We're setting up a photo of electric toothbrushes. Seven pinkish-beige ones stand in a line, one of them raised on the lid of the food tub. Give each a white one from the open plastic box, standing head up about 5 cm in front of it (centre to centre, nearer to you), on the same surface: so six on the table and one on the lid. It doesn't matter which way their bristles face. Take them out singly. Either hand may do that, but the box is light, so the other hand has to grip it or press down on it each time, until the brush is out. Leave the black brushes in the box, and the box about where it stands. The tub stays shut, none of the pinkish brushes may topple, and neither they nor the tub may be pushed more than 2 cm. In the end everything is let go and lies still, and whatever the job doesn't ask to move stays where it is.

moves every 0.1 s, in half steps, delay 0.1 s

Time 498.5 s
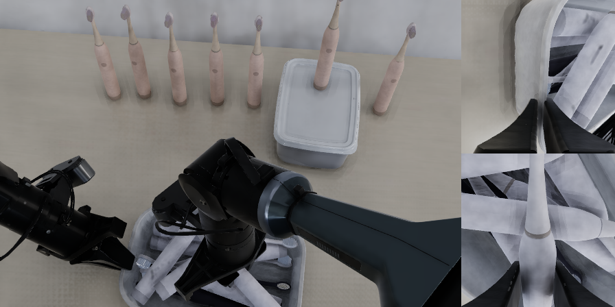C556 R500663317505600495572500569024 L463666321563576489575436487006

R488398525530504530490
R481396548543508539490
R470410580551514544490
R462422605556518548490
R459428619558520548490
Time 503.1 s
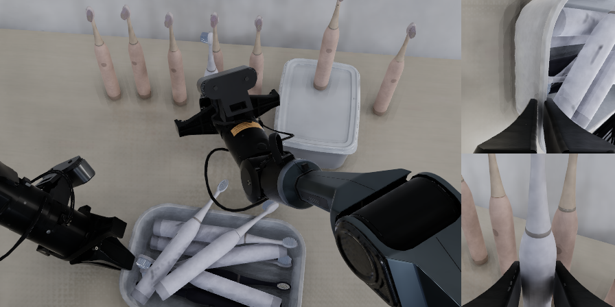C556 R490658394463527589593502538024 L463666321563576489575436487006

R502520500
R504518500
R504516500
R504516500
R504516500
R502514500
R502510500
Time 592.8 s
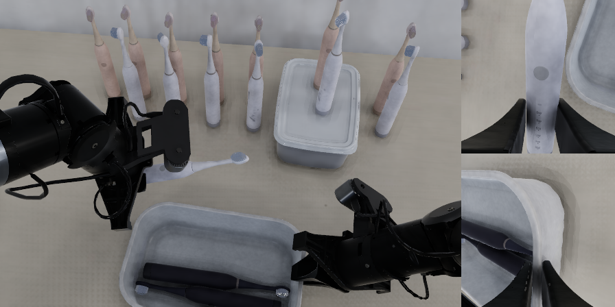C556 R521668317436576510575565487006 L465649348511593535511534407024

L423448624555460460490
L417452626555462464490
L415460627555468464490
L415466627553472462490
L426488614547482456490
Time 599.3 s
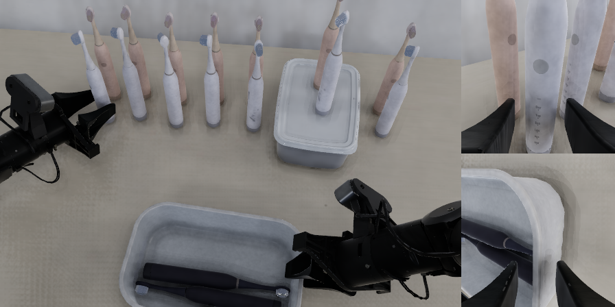C556 R522668317436577510576564488029 L444670394567521571573501432041

R522470500 L450470454495496508500
R532446502 L447464456497496508500
R542424501 L451466464497498508500
R540424503 L451454460497498508500
R534434503 L448442452496498506500
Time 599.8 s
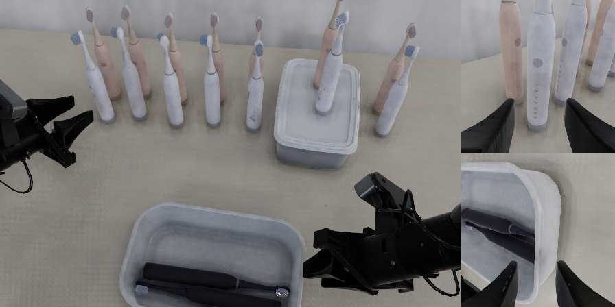C556 R527659315436576508576564488029 L437664386565525572574501433041

R520458505 L455446455
R511474507 L463456465
R507484510 L478476480
R505488514 L487490489
R505488514 L492496497
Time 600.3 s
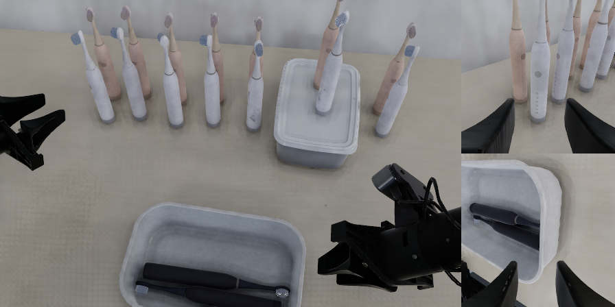C556 R530654314436576507576564488029 L430654379565526572574502433041

R505488514 L494498498
R503490512 L494498498
R503494508 L494498498
R500496504 L494500500
L496500500
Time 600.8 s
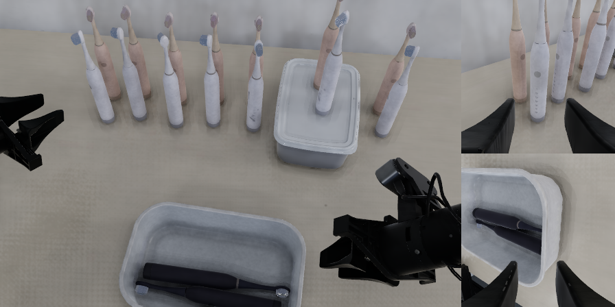C556 R531653315436576510575565488029 L429654378564527572574502433041

hold
hold
hold
hold
hold
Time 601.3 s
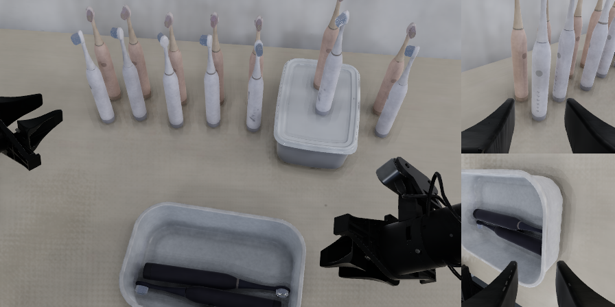C556 R531653316436576510575565488029 L429654378564527572574502433041

hold
hold
hold
hold
hold
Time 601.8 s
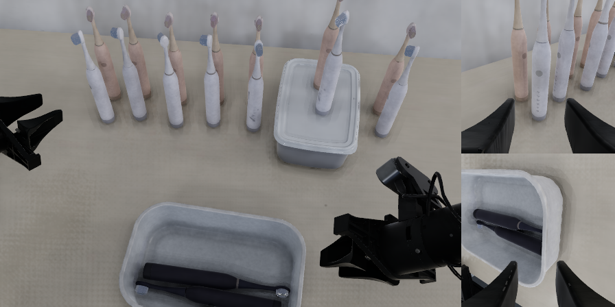C556 R531653316436576510575565488029 L429654378564527572574502433041

hold
hold
hold
hold
hold
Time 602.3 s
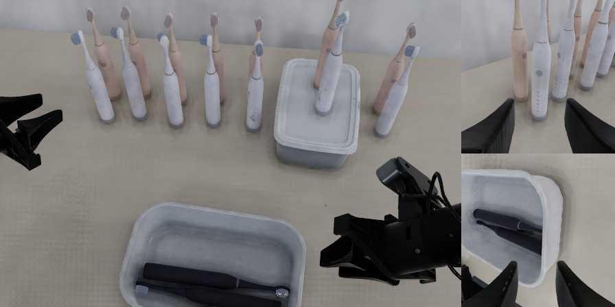C556 R531653316436576510575565488029 L429654378564527572574502433041

done
